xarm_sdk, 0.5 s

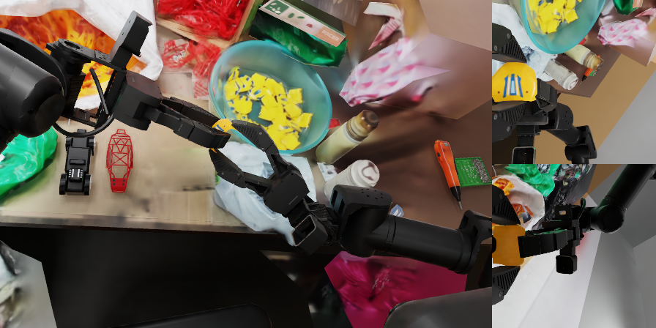R 415 22 227, 57 79 23, 45 -54 71, 53. L 426 33 228, -16 -93 -32, -84 -4 55, 51. Camera 144 204 727, 38 -36 -85, -15 -93 33
right.set_servo_cartesian([415.3, 22.4, 227.2, 71.8, -41.7, 156.4])
right.set_gripper_position(420)
left.set_servo_cartesian([426.2, 33.1, 227.8, 120.4, -50.6, -34.1])
left.set_gripper_position(400)

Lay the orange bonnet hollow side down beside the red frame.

right.set_servo_cartesian([399.1, -0.9, 220.4, 71.8, -41.7, 156.4])
right.set_gripper_position(616)
left.set_gripper_position(81)
